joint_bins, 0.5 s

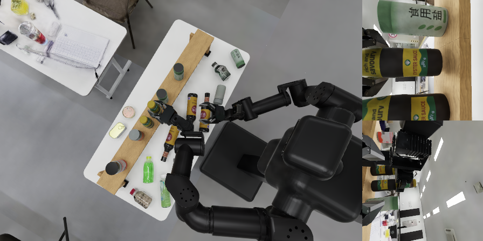R joints 1 -30 50 -98 -15 -35 -22, 397 -23 229, 85 45 28, 49 -87 -7, 72. L joints -88 28 -129 -96 -81 34 -61, 614 78 248, 96 -3 -27, 3 100 -1, 48. Camera 397 176 1124, 7 -12 -99, -86 -51 0

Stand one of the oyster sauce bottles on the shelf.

128 128 128 128 128 128 128 174 136 122 127 140 126 132 129 62
